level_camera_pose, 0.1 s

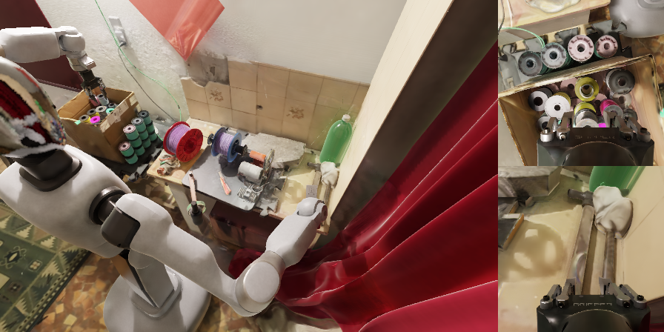R 300 989 558, 30 78 56, 95 -23 -20, 36. L -738 759 1008, -4 100 2, -56 0 -83, 46. Camera 1062, 0 79 62, 100 0 0
R575747390530578556595477480036 L315690502496600502444500417046

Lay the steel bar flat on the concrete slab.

R578747391535577554594475476035 L316690502496600502444500417047
